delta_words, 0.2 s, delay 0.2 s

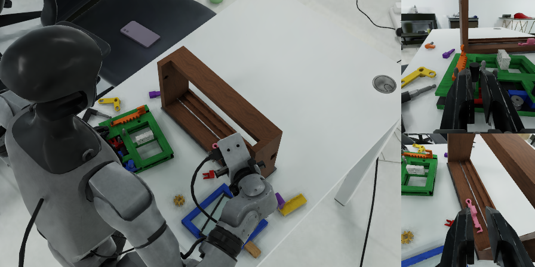R 60 904 546, -26 46 85, 90 -19 38, 16. L -233 998 659, 84 -3 54, 54 0 -84, 10. Camera 1054, 0 84 55, 100 0 0

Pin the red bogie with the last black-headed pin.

R right 0 tipaway 0 open 1 L left 1 down 2 tipaway 0 close 10
